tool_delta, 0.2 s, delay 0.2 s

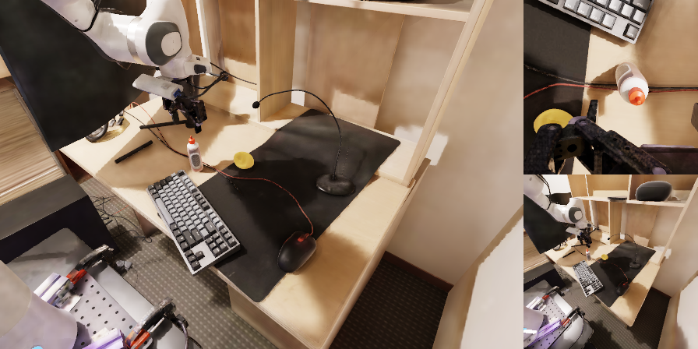R -231 452 751, -2 100 0, -84 -2 55, 88. Camera 619, -1 65 76, 100 1 0

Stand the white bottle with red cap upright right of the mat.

R495498503502498501500
